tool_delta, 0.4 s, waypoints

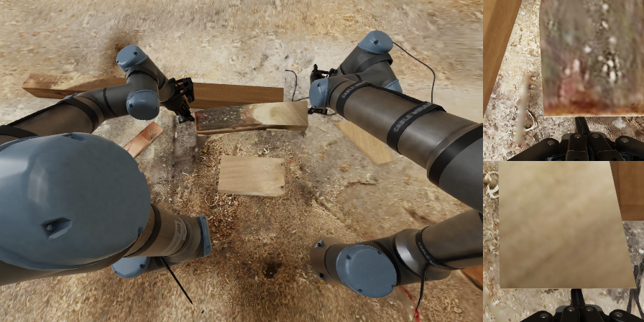R 275 648 473, -25 97 2, 10 1 99, 0. L -225 646 445, 25 97 4, 19 -1 -98, 0. Camera 769, -2 93 37, 100 2 0

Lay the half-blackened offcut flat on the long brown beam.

R527513481499501501499 L501473476500501503500
